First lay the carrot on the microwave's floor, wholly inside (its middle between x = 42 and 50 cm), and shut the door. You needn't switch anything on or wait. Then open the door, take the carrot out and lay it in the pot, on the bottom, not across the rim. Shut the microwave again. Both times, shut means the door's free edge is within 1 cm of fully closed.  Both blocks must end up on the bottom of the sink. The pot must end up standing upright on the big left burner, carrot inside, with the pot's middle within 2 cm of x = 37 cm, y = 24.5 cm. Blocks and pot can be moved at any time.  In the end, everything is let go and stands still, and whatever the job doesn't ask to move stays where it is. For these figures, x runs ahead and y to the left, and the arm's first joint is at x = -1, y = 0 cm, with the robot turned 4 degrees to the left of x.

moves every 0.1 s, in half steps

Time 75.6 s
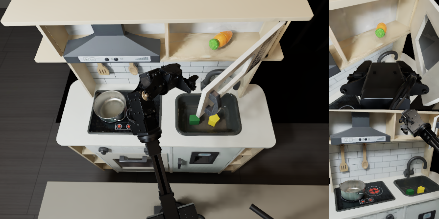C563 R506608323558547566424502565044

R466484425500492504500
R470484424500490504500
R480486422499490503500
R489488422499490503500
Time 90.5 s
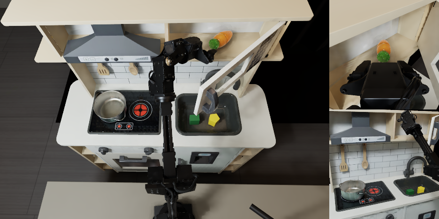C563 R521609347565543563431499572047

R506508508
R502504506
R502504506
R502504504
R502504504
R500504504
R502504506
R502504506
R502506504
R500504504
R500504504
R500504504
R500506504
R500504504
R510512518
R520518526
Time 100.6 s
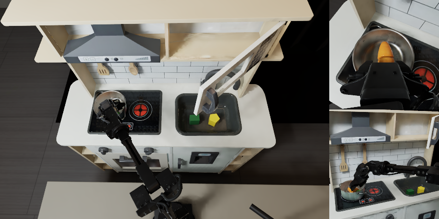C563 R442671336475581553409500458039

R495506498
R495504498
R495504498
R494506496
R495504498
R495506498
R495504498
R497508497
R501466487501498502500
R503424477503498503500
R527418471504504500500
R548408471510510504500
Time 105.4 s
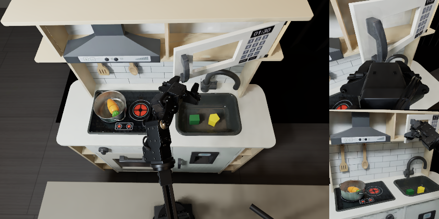C563 R506614324541536584410500544039

R483512579
R488512575497498499500
R492512553
R498508542
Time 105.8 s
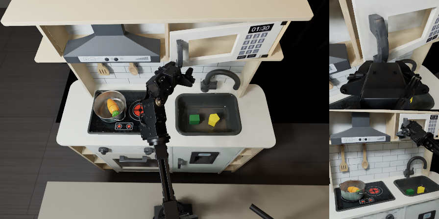C563 R504615335541537584410501543039

R499506539498498501500
R501506539
R504506531
R506506525
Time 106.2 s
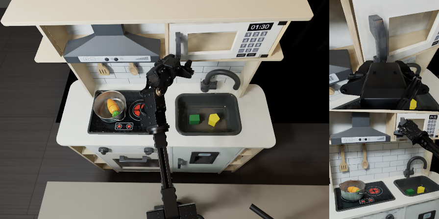C563 R504614341540537584409500542039

R505506517
R504504516
R505504517
R506506519
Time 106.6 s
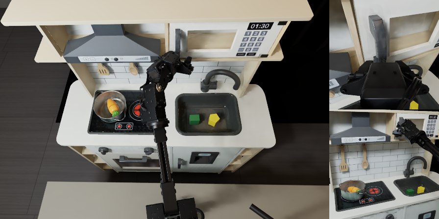C563 R504614344539537584409501542039

R504506520
R505506517
R506506515
R504506514
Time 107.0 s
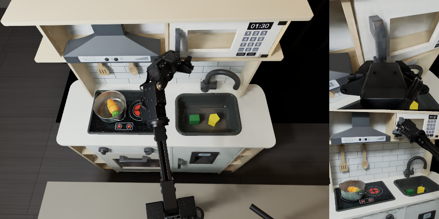C563 R504614344539538584409501542039

R504508514
R504508514
R505504513
R504506514
R504508516
R504508514
R504506514
R504506516
R504506514
R504506514
R504508514
R504506514
R504506516
R491478484502500499512
R476450454504498498512
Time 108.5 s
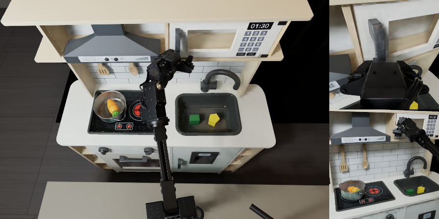C563 R504613343540538583410501543047

R474448448504498498507
R472458453
R482464462
R484474472
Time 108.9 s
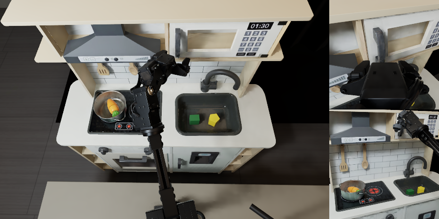C563 R500606336540538584410501543051

R488486483
R493490490
R498494494
R498494494
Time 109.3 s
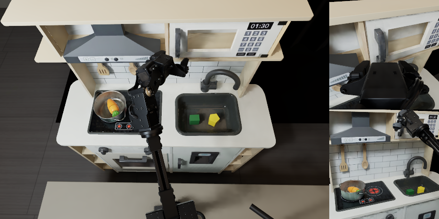C563 R500606335540537584410500543051

R498496494
R498496494
R498496494
R497494493
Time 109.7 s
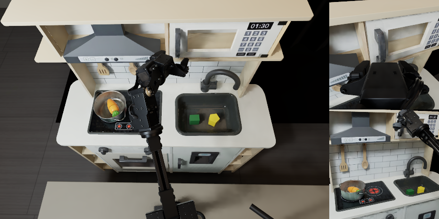C563 R500605335540537584410501543051

R498496494
R498496494
R498496494
R498496494
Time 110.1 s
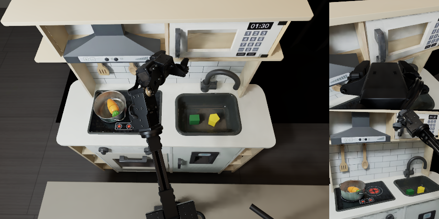C563 R500605335540537584410501543051

R497496493
R499494492
R498496494
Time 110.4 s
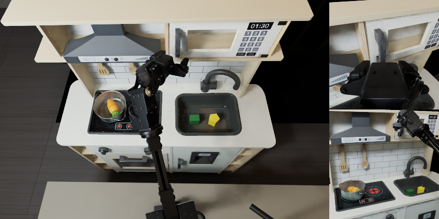C563 R500605335540537584410501543051

R498496494
R498496494
R498496494
R498496494
R498496494
R498494494
R498496494
R499494494
R498496494
R498496494
done
